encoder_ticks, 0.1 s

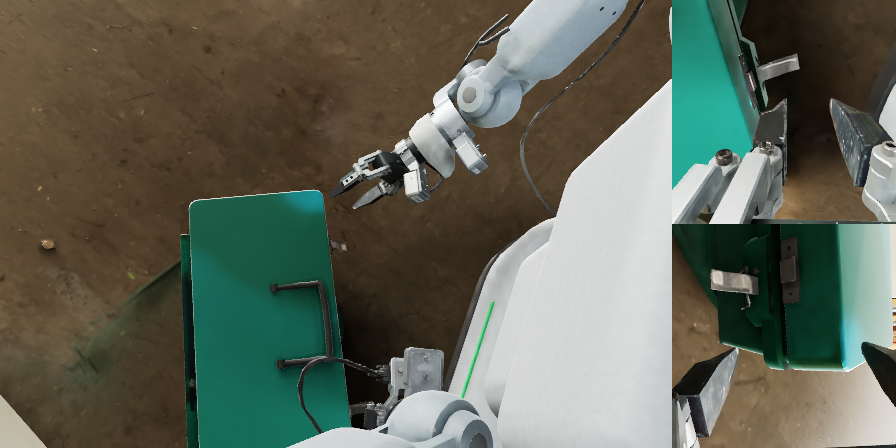R joints -46 23 -54 96 -38 3 26, 325 -165 187, 57 68 -46, 43 23 87, 81. L joints -29 -69 127 -138 -103 17 -53, 139 141 232, 10 -2 -100, -95 -29 -8, 27. Camera 218 146 1100, 11 -28 -95, -93 -37 0
1525,2308,1437,3136,1615,2083,2349,81,1721,1262,3493,476,872,2239,1441,27

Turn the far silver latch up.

1522,2334,1426,3080,1600,2132,2360,58,1721,1262,3493,476,872,2239,1441,28
